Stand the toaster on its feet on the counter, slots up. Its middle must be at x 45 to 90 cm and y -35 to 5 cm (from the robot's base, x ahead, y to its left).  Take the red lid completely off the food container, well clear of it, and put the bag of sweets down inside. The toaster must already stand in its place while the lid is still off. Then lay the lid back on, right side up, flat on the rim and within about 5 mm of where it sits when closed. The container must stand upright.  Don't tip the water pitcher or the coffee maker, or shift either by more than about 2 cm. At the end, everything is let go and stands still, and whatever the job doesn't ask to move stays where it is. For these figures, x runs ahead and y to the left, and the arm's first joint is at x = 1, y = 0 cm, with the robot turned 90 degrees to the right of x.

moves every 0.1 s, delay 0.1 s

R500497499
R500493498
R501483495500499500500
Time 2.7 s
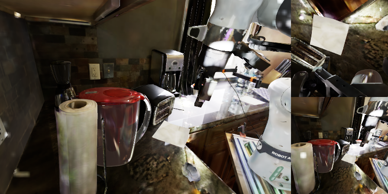C522 R543547354496596529477527407088e666469342

R501472492501498499500
R495473510505490494500
R489479529508482489500
R481495553514473485500
R474511570517469483500
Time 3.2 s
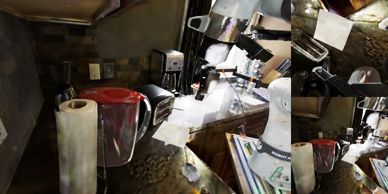C522 R542541357495594534488533406088e665468342

R469521578520467483500
R465526581521466485500
R466526581522466488500
R467523580522466491500
R472519573521469495500
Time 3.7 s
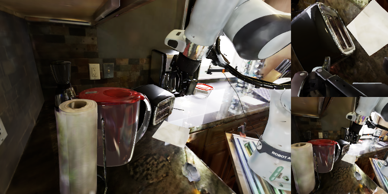C522 R531548385492583555531555422088e654464345

R475515567519472497500
R481511555516477499500
R484509545513481500500
R488506532509486500500
R491504522506490500500
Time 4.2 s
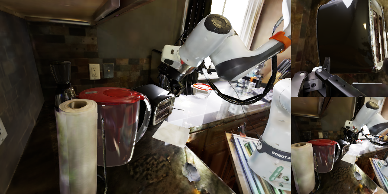C522 R523554407475569567552568449088e648463346

R494501513504494500500
R495500508502496500500
R496499505
R497499504
R498500505
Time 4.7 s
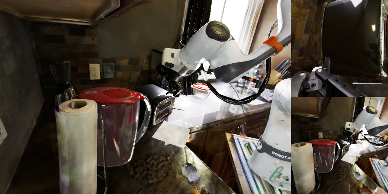C522 R522554410471567568555570455088e646463346

R498500505
R498500505
R499500503
hold
hold
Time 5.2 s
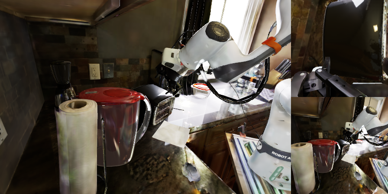C522 R521554411470567568556570456088e645463346

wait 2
R500503502
R501506503
R503515508500501500500
R505524512
R508534516499503501500
R509541518499504502500
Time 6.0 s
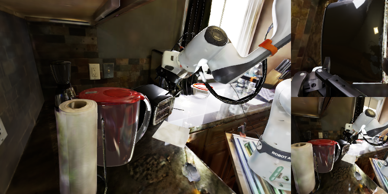C522 R522558414470566569557570457088e643463347

R507542516499504502500
R503540513499503502500
R497534509498503502500
R493528506499502502500
R487519505499502502500
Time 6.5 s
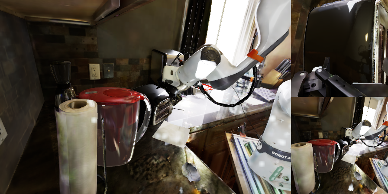C522 R525572421472567569556570456088e634462352

R483512506499501503500
R482507506499502503500
R483504507500502503500
R486502505
R489501503
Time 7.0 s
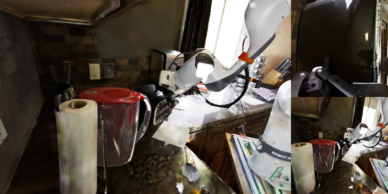C522 R522577423472567568556569455088e628462356

R491500501
R493498500
R493494504
R493490509
R490484511500502501500
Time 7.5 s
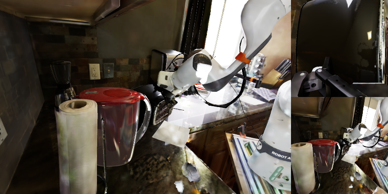C522 R521577424472567568556569455088e626462358

R487480512
R482475515
R478468519
R473464523
R470462525500500500500
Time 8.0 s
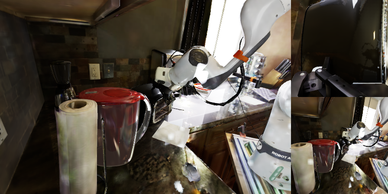C522 R518573426473568568556569454088e626462358

R470465526500501500490
R471470525499501499490
R471475524499501499482
R472479524499501499490
R473482523499501499484
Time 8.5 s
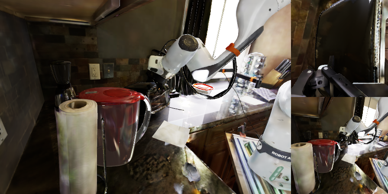C522 R510563434472569567556568454071e625462360

R474485522499502498492
R476488520499502498487
R477490518500502498493
R479492516500502498490
R481493514499502498495
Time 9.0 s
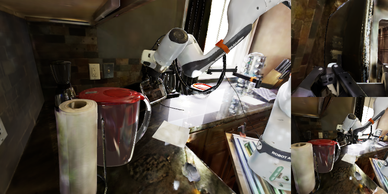C522 R503559440472569567557568454051e620463365

R484495511499502498493
R486495510499502498500
R487496508499503498475
R488496508499503498478
R487497508499503498460
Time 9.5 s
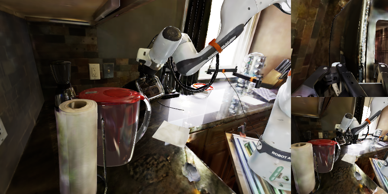C522 R498558444472570566557567453040e616464368

R487498508499502497461
R485495510496502494462
R483492511494502492463
R485487512492502489463
R488481513491502487464
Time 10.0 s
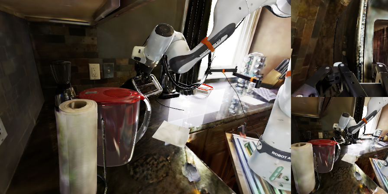C522 R494557448475573563560563451036e612466372

R491481512490502485490
R492481511490502485490
R491484510490501486466
R488483511490500487466
R487485511490500487466
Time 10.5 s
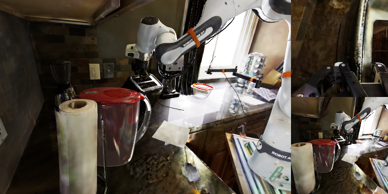C522 R493559454489584553568545442034e606470377

R485486511490500487490
R485490509490500487490
R484494508489500488490
R484501506489499488490
R485508505488499488490
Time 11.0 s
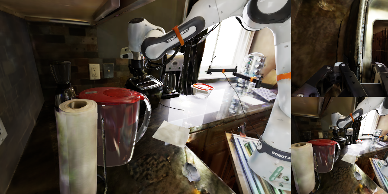C522 R492563459504590543574527438034e597477385

R485510505488500488490
R486512504489500488490
R487512502489500489490
R488512501490500489490
R491511499491500490490
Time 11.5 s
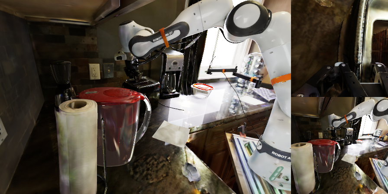C522 R487568464513593535576513437033e587487393

R493509497492500491490
R495507495493500493490
R497505494494501494490
R499504493494501494490
R500503493494501494490
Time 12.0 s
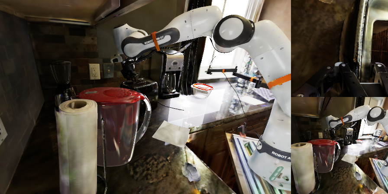C522 R483572466518594530577506436033e580497396

R501501491495500495490
R502500491496500495490
R503499490496500496490
R504498489496500496490
R504498489496500496490
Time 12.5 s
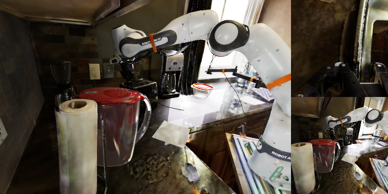C522 R482573467519594529577504436033e578500397

R504498489496500496490
R504498489497500496490
R504497489497500496490
R504497489497500496490
R504498489497500497490
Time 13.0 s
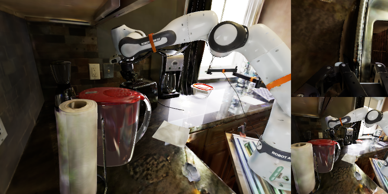C522 R482573467520594528577503436033e577501397

R504498489497500497490
R504498489498500498490
R504498490
R504498490
R504498490
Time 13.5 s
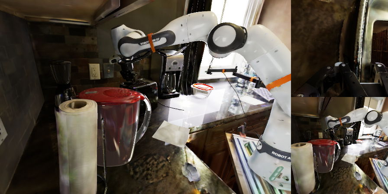C522 R483573467521594528577502436033e577502397

R504498490498500498519
R504498490498500498519
R504498490498500498519
R501497492499501499512
R497497495
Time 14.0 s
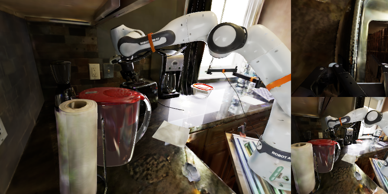C522 R484573466523594526577499436051e577502397

R496497496
R497498497
R498499499
hold
hold
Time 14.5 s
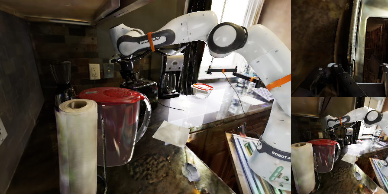C522 R484572464523594526577498436052e576502396

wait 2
R500496502
R500493502
R502481504
R504471506
R510459508500502501500
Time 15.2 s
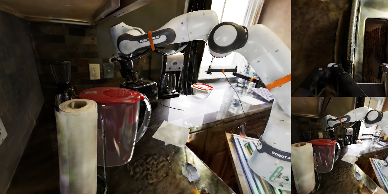C522 R484570464523594526576499435052e577501396

R516451510499504501500
R534445514498510502500
R550442518497515503500
R566443522496519504500
R576445523496521504500
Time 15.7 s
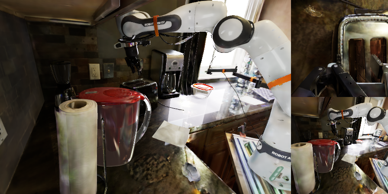C522 R493551468523595522568500427052e582495396

R582449522496522503494
R585453520497523503494
R585458518498523503494
R586461518498523503500
R587464518498523503500
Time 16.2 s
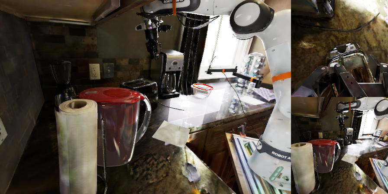C522 R521529477521597511545500411045e597482396

R588466520498523503500
R588470521499523504500
R587472523499524504500
R588476523499524504495
R588479524499524504495
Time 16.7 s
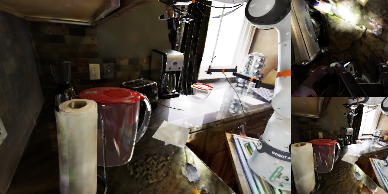C522 R553514487518598503517500401044e611473393

R588484526500523504495
R588488527500523505500
R588494528500523505500
R588498529500524505500
R588505530501524504500
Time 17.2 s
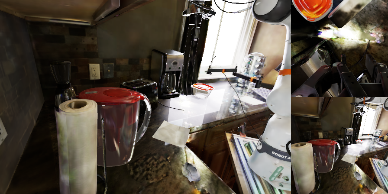C522 R586506497511599498488500401038e621470393

R588509531501524504500
R585515532502523504500
R584520534503523505500
R576523534503521504494
R569526533503520503494
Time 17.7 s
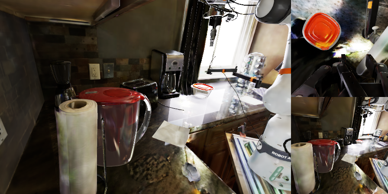C522 R619508506504600497460498409037e629470395

R556525530503516502495
R545523528503514502500
R532518522503510501500
R523513518502508500500
R514509514502505500500
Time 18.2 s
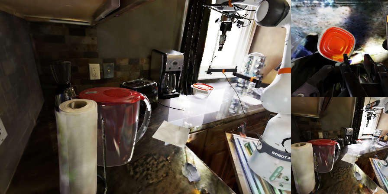C522 R638514513500600498444498417032e633471398

R509507512502503499500
R507506512
R507506512
R507506511
R507506511
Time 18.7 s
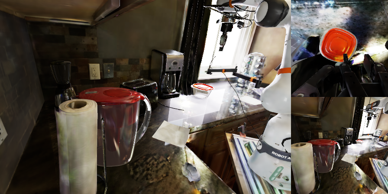C522 R639515514499600498442498419032e634472399

R506506509
R505504507
R503502504
R501499502
R500498500
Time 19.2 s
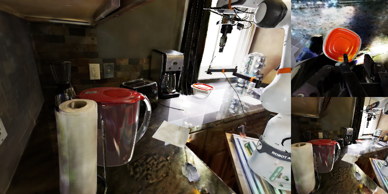C522 R641517516500600499441499419032e634472400

R500497500
R501497500
R502498499
R502499499
hold
